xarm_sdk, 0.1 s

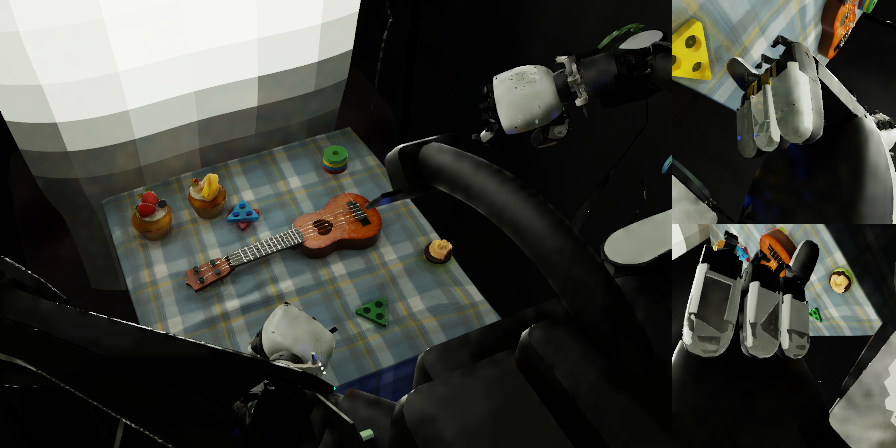R 414 -367 153, 1 0 -100, -45 -90 -1, 58, tips 40 116 72, 44 37 85, 26 79 3, 39 82 -12, 57 74 -22. L 222 111 31, 6 -4 -100, 73 -68 7, 52, tips 22 -111 82, 23 -38 89, 19 -76 14, 35 -75 4, 52 -75 -7. Camera -245 248 857, 62 -29 -73, -42 -91 0
right.set_servo_cartesian([413.5, -367.4, 153.4, -179.7, -0.2, -26.5])
right.set_gripper_position(528)
right.move_thumb(39.7, 116.1, 71.7)
right.move_index(44.1, 36.6, 85.5)
right.move_middle(25.9, 79.4, 3.4)
right.move_ring(39.1, 81.9, -12.1)
right.move_little(56.6, 73.6, -21.6)
left.set_servo_cartesian([222.0, 111.3, 31.0, 176.0, -0.7, 47.0])
left.set_gripper_position(472)
left.move_thumb(21.7, -111.4, 82.2)
left.move_index(22.8, -37.6, 88.6)
left.move_middle(18.7, -76.0, 14.2)
left.move_ring(35.1, -75.4, 3.6)
left.move_little(51.8, -74.9, -6.9)

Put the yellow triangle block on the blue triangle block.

right.set_servo_cartesian([413.5, -367.5, 153.5, -179.6, -0.3, -26.6])
right.set_gripper_position(554)
right.move_thumb(39.7, 115.8, 71.7)
right.move_index(44.1, 36.7, 85.4)
left.set_servo_cartesian([222.0, 117.8, 24.3, 176.7, -0.5, 53.7])
left.set_gripper_position(525)
left.move_thumb(21.8, -110.7, 82.2)
left.move_index(22.9, -38.3, 88.4)
